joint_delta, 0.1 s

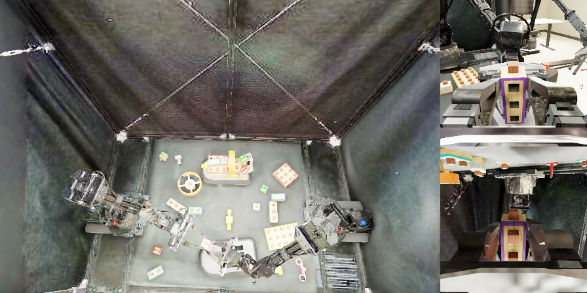R joints 33 33 15 66 -65 -37, -141 70 124, 39 92 -9, -92 39 1, 31. L joints -12 -7 64 14 -54 -7, -132 88 191, -41 -91 -8, -91 41 -1, 31. Camera -219 19 1228, 44 2 -90, 3 -100 0

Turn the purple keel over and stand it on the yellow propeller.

R500500500500500500469 L501500500504499498513
